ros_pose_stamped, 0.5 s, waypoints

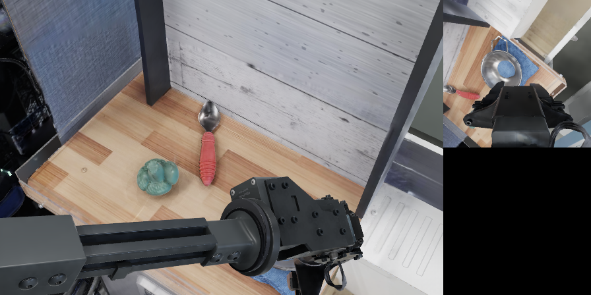R 288 -111 100, 24 19 -95, -77 -56 -31, 37. Camera 49 -184 614, 48 33 -81, 57 -82 0
pose: {position: {x: 0.2885, y: -0.1108, z: 0.0997}, orientation: {x: -0.882, y: 0.446, z: -0.064, w: 0.141}}
gripper: {position: 0.0368}

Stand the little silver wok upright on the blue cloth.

pose: {position: {x: 0.2888, y: -0.1121, z: 0.1022}, orientation: {x: -0.882, y: 0.446, z: -0.067, w: 0.136}}
gripper: {position: 0.0380}
